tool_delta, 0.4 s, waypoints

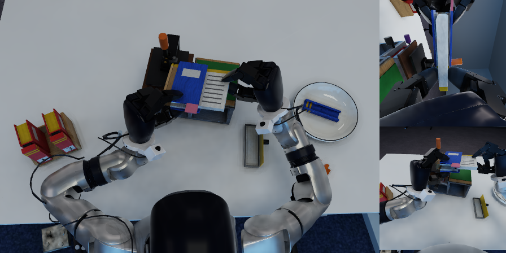R 77 592 332, -95 13 30, -9 -98 15, 11, tips -12 76 127, -12 95 125, -49 43 59. L -23 594 284, 85 -1 53, -10 -98 14, 31, tips 8 62 127, 9 102 134, 46 40 57. Camera 849, 0 93 36, 100 0 0

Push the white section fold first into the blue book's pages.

R503499517500501500489t500500500i500500500 L500500500500500500469t500500500i500500500
